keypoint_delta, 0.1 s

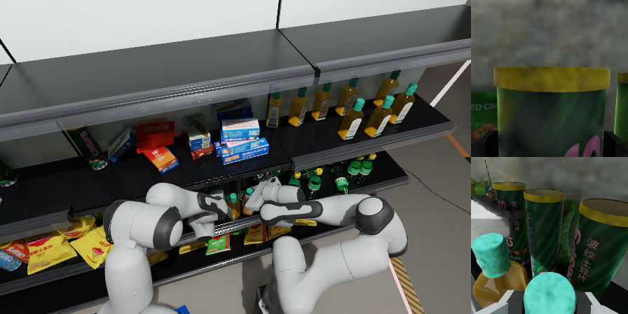R 66 1063 696, -72 55 44, 52 0 86, 33. L -171 1069 730, -13 9 99, 99 0 13, 67. Camera 1248, 0 75 66, 100 1 0

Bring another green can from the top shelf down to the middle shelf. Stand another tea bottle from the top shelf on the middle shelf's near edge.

R501500500502499505496499494 L499496498495501499507500500
